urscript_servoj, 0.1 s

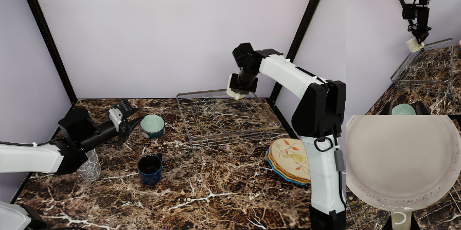R joints 18 128 128 -61 14 31, 534 -282 190, 52 -11 -85, -29 -96 -6, 15. L joints -36 77 29 50 14 26, 304 126 258, 64 -77 3, -68 -59 -44, 31. Camera -179 20 667, 76 -1 -65, -1 -100 0
servoj([0.3106, 2.2386, 2.2348, -1.0641, 0.2514, 0.5376]) # right
rq_move(214) # right
servoj([-0.6295, 1.3423, 0.5138, 0.8720, 0.2396, 0.4578]) # left
rq_move(170) # left

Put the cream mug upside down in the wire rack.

servoj([0.2957, 2.2692, 2.2172, -1.0214, 0.3373, 0.5443]) # right
rq_move(255) # right
rq_move(167) # left
